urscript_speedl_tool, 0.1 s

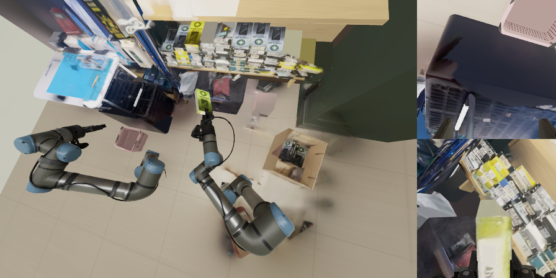R -108 655 307, -16 22 96, 57 -78 27, 32. L -807 630 237, -1 85 52, -100 3 -7, 87. Camera 1184, -13 97 20, 99 13 0

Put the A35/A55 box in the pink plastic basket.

speedl(in_tool([0.033, -0.193, -0.010, 0.32, 0.30, 0.54]), a=5) # right
rq_move(255) # right
speedl(in_tool([-0.012, -0.208, 0.031, -0.06, 0.23, -0.16]), a=5) # left
rq_move(2) # left
